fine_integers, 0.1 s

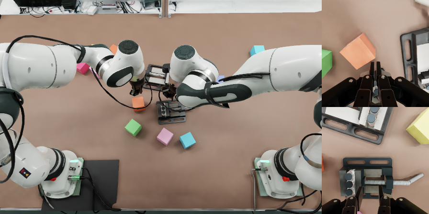R 310 -37 135, -4 3 -100, 13 -99 -4, 31. L 354 142 123, 0 -1 -100, 90 -43 0, 7. Camera -85 24 1035, 36 1 -93, 0 -100 -1
30976,-3708,13475,-30969,-2011,603,3092,35432,14233,12294,26530,16776,-83,653

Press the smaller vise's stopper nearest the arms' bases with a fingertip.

32402,-7549,14532,-30855,-1868,572,3132,33180,10821,12125,26419,17008,1,619
